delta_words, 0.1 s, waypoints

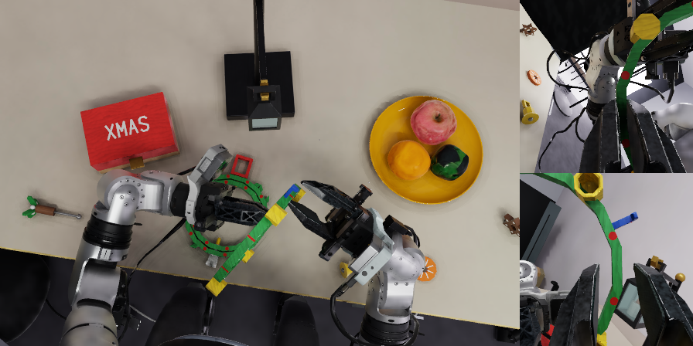R 49 570 112, -78 -49 38, 60 -46 65, 25. L 7 666 101, 96 -19 -22, -27 -88 -39, 7. Camera 828, 0 97 24, 100 0 0

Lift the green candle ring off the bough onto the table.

R left 4 up 2 away 4 tipaway 0 close 25 L down 1 away 1 tipaway 0 close 7
